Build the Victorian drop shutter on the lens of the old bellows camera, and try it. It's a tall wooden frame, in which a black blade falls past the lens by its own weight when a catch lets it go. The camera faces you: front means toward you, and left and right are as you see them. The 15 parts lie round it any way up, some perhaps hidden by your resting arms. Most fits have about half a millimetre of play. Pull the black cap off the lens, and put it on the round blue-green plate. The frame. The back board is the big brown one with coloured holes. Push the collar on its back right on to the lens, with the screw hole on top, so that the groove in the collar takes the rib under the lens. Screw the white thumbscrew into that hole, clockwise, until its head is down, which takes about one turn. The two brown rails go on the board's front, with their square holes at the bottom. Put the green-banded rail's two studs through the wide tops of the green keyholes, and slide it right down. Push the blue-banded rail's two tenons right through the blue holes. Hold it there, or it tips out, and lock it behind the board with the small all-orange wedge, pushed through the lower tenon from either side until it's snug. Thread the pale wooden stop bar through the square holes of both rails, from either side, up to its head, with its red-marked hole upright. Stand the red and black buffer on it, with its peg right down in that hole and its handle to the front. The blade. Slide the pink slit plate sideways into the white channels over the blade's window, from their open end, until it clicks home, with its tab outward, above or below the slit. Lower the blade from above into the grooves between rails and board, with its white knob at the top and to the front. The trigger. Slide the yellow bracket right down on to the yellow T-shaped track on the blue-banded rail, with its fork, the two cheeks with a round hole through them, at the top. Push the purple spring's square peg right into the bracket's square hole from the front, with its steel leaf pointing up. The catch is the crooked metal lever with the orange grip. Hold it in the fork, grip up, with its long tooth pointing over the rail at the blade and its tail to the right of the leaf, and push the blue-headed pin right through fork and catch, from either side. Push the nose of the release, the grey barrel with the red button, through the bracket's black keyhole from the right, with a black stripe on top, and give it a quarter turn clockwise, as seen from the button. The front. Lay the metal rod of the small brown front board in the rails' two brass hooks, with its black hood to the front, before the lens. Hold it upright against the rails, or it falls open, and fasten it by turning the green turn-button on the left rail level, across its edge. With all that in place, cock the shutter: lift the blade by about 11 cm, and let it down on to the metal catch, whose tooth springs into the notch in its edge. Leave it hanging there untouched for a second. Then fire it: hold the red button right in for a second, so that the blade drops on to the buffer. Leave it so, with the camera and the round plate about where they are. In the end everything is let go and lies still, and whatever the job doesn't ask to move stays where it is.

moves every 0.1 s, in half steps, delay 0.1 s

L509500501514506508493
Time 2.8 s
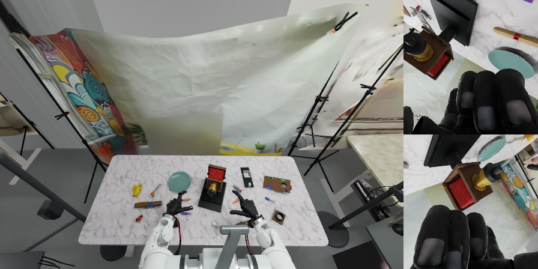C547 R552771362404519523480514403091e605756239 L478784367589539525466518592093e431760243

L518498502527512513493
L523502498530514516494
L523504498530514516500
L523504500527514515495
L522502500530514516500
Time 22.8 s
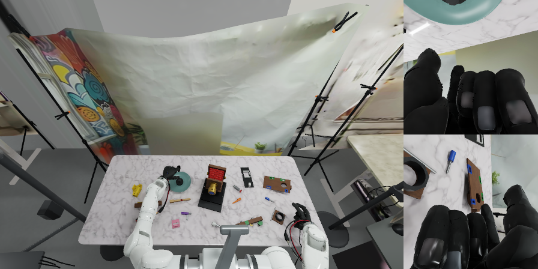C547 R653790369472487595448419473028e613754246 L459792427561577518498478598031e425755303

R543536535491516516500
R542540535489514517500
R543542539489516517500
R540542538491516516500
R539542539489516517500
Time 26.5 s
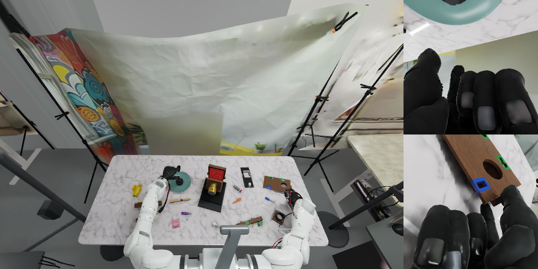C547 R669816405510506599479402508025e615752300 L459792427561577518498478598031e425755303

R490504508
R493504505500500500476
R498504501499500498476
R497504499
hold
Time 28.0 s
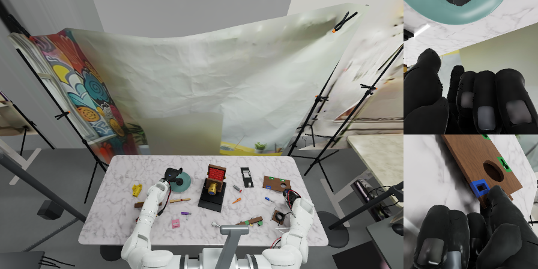C547 R668817406510506599479403508004e615753301 L464792420557579520507471595031e422756298

L540498448517516515500
L535500457513514512500
L536500456513514512500
L541496450517516515500
L537498458513514510500
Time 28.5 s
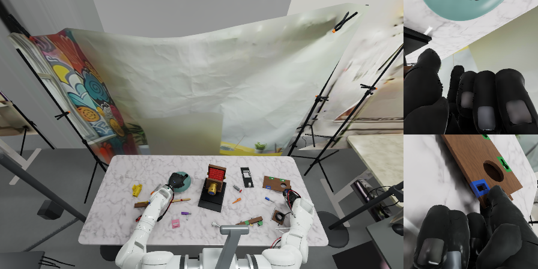C547 R668817406510506599479403508004e615753301 L473791409549584525524460588031e418755291

L536498456513514512500
L540498448517518517500
L536500456513516510500
L535498457513514510500
L540496448517516515500
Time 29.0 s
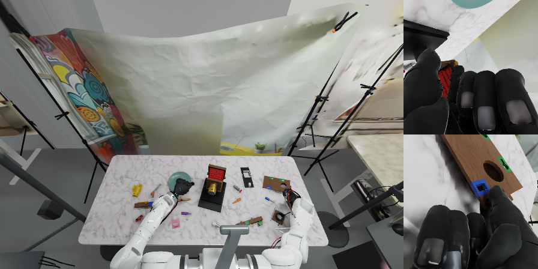C547 R668817406510506599479403508004e615753301 L481791399542586530540453579031e414754285

L536498456513514510500
L536498456513514510500
L541498450517518515500
L536500456513514510500
L535498457513514512500
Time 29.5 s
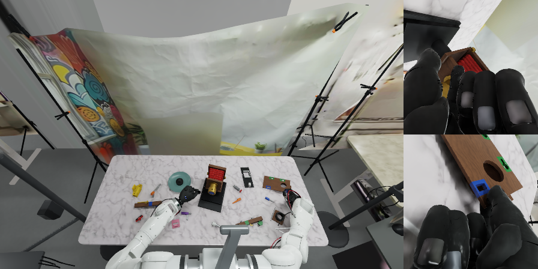C547 R668817406510506599479403508004e615753301 L490791387536586536555449566031e411752281

L540498448517518517500
L536498456513514510500
L536498454513514510500
L540496448517518515500
L535498457513514510500
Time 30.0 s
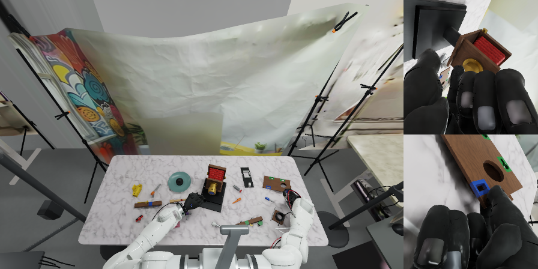C547 R668817406510506599479403508004e615753301 L499790375530585544571449549031e409750279

L535498457513514510500
L540500448517516515500
L535498457511512511500
L535498457511514511500
L538498449517518517500
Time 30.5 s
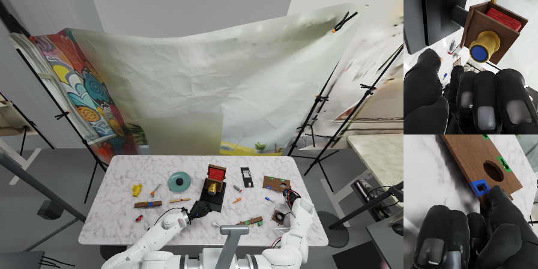C547 R668817406510506599479403508004e615753301 L508790365526582551581453534031e408749278

L533498457513514512500
R500470500501498497500 L516498481503506503500
R498440501502494495500 L502500495
R500444504505494496500e519498471
R479454495507490491500e514508452
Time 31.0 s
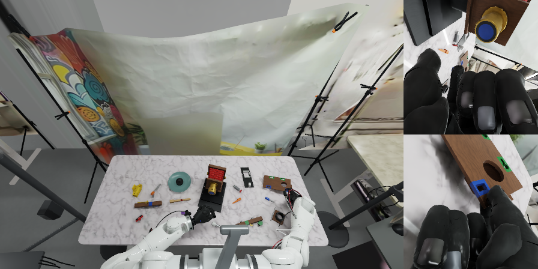C547 R668809406508504600477403506004e615754295 L512789359525580554585455526031e408749277

R452466482506482483500
R446466482509482484500
R444464483509484484500
R439466481509482484500
R437466482509480484500
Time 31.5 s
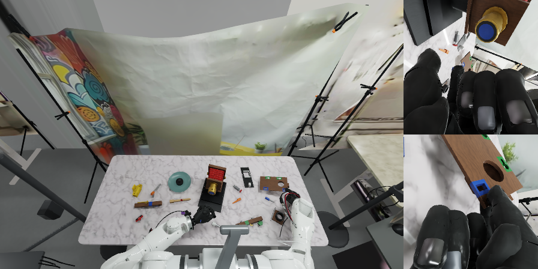C547 R655801401493498600463407496004e616758281 L512789359525580554585455527031e408749277

R438468479509482484500
R434468480511482483500
R434470478511482483500
R434470478509482484500e508490450
R434472478509482484500e508488454
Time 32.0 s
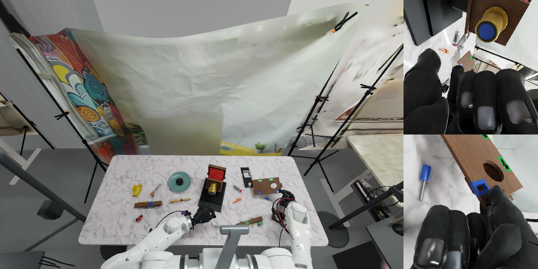C547 R639793396477492597451415482004e616758268 L512789359525580554585455527031e408749277

R432472479509480484500
R458486486505488490500
R456486487505488490500
R444480483508486486500
R429476478507482484500
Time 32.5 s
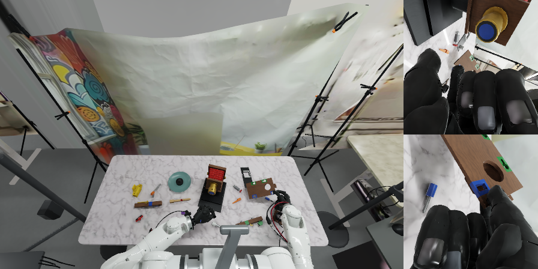C547 R625788392463490592444423470004e617756259 L512789359525580554585455527031e408749277

R431478477507482484500
R429480478509480484500
R429482478509480484500
R429484478509482484500
R429484478509482484500
